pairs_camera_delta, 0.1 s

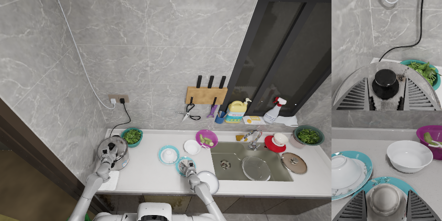R 186 466 1418, -4 -10 99, 100 -2 4, 83. L -450 301 1312, -18 -28 94, 98 -12 16, 73. Camera 1420, 2 -70 -71

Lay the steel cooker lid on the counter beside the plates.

R: position x=-1 y=-19 z=-21 rotation rx=-0.5 ry=+0.3 rz=-3.5 grip=-7 | L: position x=-6 y=-10 z=+16 rotation rx=+0.6 ry=-0.2 rz=-0.4 grip=+1
